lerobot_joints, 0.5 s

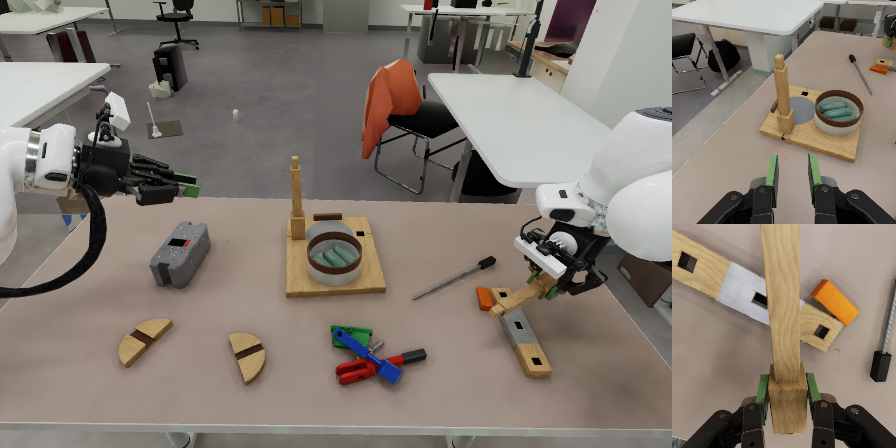R joints 48 -35 -51 -156 -34 134 -95, 393 -405 66, 8 5 -100, 84 53 10, 33. L joints -72 -63 70 -159 11 169 59, 472 239 220, 42 -80 -43, -89 -46 0, 31. Camera -78 -1 563, 79 -2 -61, -1 -100 3
{"right_j1.pos": 47.9, "right_j2.pos": -34.8, "right_j3.pos": -51.5, "right_j4.pos": -156.5, "right_j5.pos": -33.9, "right_j6.pos": 134.2, "right_j7.pos": -95.5, "right_grip.pos": 40, "left_j1.pos": -72.4, "left_j2.pos": -62.8, "left_j3.pos": 70.5, "left_j4.pos": -159.2, "left_j5.pos": 10.9, "left_j6.pos": 169.2, "left_j7.pos": 59.3, "left_grip.pos": 38}

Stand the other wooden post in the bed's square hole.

{"right_j1.pos": 60.8, "right_j2.pos": -30.8, "right_j3.pos": -61.1, "right_j4.pos": -149.5, "right_j5.pos": -19.0, "right_j6.pos": 134.6, "right_j7.pos": -100.6, "right_grip.pos": 0, "left_j1.pos": -72.4, "left_j2.pos": -62.8, "left_j3.pos": 70.5, "left_j4.pos": -159.2, "left_j5.pos": 10.9, "left_j6.pos": 169.2, "left_j7.pos": 59.3, "left_grip.pos": 39}
